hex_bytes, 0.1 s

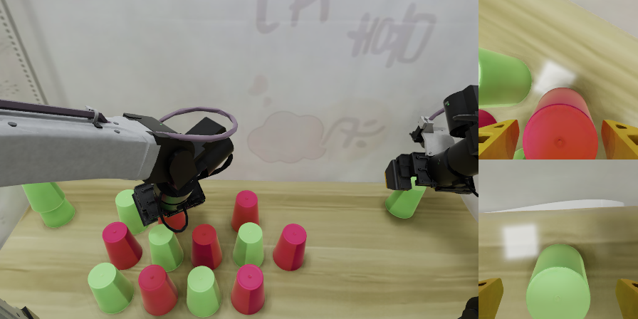R 373 460 399, 1 91 42, 100 1 -4, 82. L -128 471 349, -26 87 42, 86 2 51, 58. Camera 544, 2 71 71, 100 -2 0

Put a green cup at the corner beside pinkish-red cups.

7E180081C8017F180020883C8167A77E68087F05F9
